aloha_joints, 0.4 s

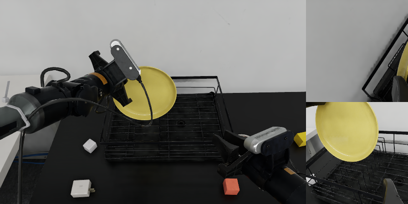R joints 44 85 -13 18 -55 4, 284 -104 254, 84 48 -23, 44 -87 -21, 28. L joints -20 96 -61 -4 -5 49, 467 125 305, 83 -31 -46, -56 -51 -65, 3. Camera 13 40 679, 68 2 -73, -2 -100 -4
[-0.350, 1.676, -1.056, -0.074, -0.090, 0.850, 0.03, 0.770, 1.479, -0.234, 0.308, -0.959, 0.078, 0.28]

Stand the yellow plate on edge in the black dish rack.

[-0.354, 1.740, -1.071, -0.081, -0.228, 0.993, 0.00, 0.671, 1.458, -0.190, 0.147, -1.039, 0.021, 0.28]
